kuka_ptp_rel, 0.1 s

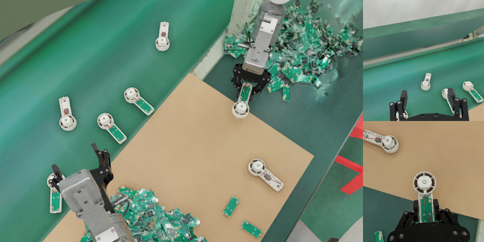R joints 81 39 -122 -61 39 -28 64, 401 -186 74, -30 49 -82, 86 52 0, 25. L joints 20 14 1 -120 -11 23 -4, 467 219 215, 96 -15 -24, -16 -99 -2, 71. Camera 219 182 804, 29 -25 -92, -65 -76 0

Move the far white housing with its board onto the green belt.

R: PTP_REL {A1 -0.23, A2 -0.28, A3 0.52, A4 0.20, A5 1.59, A6 3.22, A7 -1.48}
R: GRIP(13.4)
